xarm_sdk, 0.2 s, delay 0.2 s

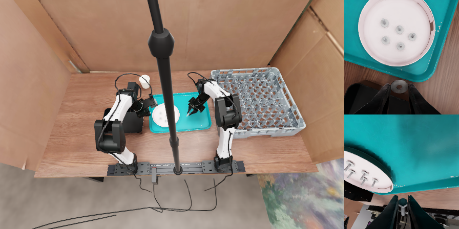R 323 -96 87, -22 49 -84, -64 -73 -26, 10. L 304 159 133, 12 -39 -91, -93 -36 4, 20. Camera -187 10 989, 49 0 -87, -2 -100 -2
right.set_servo_cartesian([323.1, -95.5, 87.2, -163.2, 28.1, -33.0])
right.set_gripper_position(96)
left.set_servo_cartesian([303.8, 158.8, 133.3, 177.8, -24.1, -67.8])
left.set_gripper_position(192)

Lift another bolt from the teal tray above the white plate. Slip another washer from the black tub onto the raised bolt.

right.set_servo_cartesian([329.7, -69.5, 101.6, -161.2, 39.8, -41.5])
right.set_gripper_position(0)
left.set_servo_cartesian([298.3, 93.7, 155.4, 177.6, -32.4, -68.3])
left.set_gripper_position(89)
